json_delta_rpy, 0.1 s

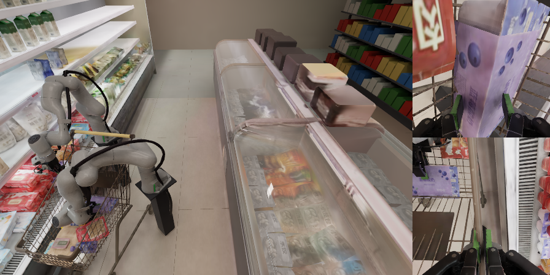R 425 -89 309, -3 -3 -100, 63 -77 1, 10. L 347 124 8, -68 -29 -68, -46 -54 70, 58. Camera 408 1348 1426, -57 -54 -62, -69 72 0

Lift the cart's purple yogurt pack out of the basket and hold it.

{"right": {"grip": 0.00}, "left": {"position": {"x": -1.9, "y": -0.9, "z": -1.4}, "rotation": {"roll": 0.6, "pitch": -0.8, "yaw": -0.3}, "grip": 0.66}}
